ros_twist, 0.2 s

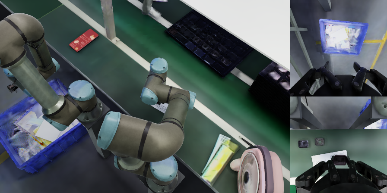R 266 15 81, 0 0 -100, 1 100 0, 48. L -150 687 -53, 1 33 -94, -100 4 0, 87. Camera -274 -411 1418, 34 32 -89, 69 -73 0

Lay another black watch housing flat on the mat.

right_twist: {linear: {x: -0.182, y: -0.045, z: -0.074}, angular: {x: 0.00, y: 0.00, z: 0.03}}
right_gripper: {position: 0.026}
left_twist: {linear: {x: 0.066, y: -0.001, z: 0.296}, angular: {x: -0.14, y: 0.01, z: -0.30}}
left_gripper: {position: 0.087}
